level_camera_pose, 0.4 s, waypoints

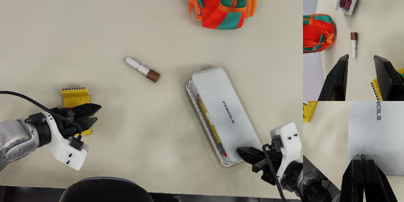R 178 847 141, -67 55 50, 74 54 40, 0. L -111 809 208, 74 54 40, -33 81 -49, 29. Camera 913, 0 96 28, 100 0 0
R545712285433555550574554540000 L472702302574554540467581451029

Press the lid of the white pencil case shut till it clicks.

R542719284431559543573556540000
